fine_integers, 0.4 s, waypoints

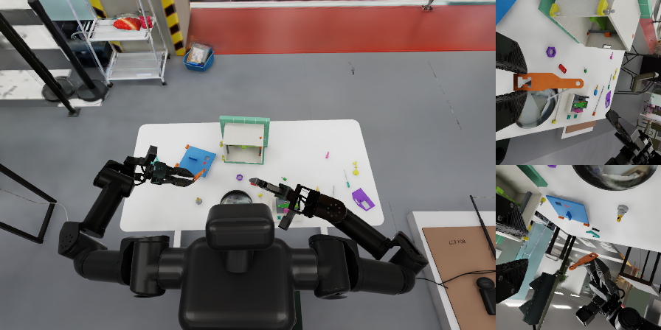R 384 -36 219, 47 86 -21, -22 35 91, 30. L 416 223 164, 4 -89 -46, -96 -16 22, 22. Camera -122 -30 1256, 49 1 -87, 1 -100 -1
38360,-3563,21945,1416,21001,15391,2960,41606,22305,16435,17375,-12856,8261,2193

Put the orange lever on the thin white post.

39213,-279,25344,-3432,18019,15631,3026,40410,18338,19946,15450,-11358,9477,0
